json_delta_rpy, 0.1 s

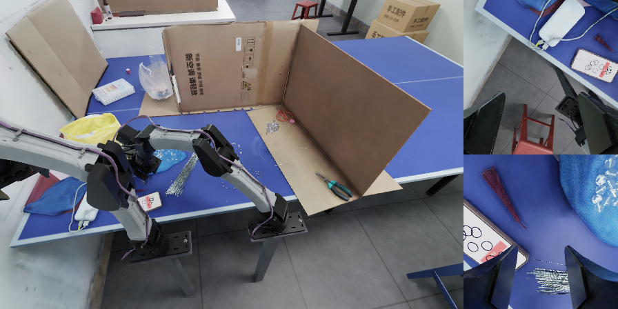R 279 257 62, 17 39 -90, 85 -53 -7, 56. L 97 476 330, 45 31 -84, 57 -82 1, 87. Camera -306 14 793, 66 -12 -75, -18 -98 0

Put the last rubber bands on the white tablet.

{"right": {"position": {"x": 26.0, "y": -35.9, "z": -0.9}, "rotation": {"roll": -0.2, "pitch": 2.0, "yaw": -8.5}, "grip": 0.65}}
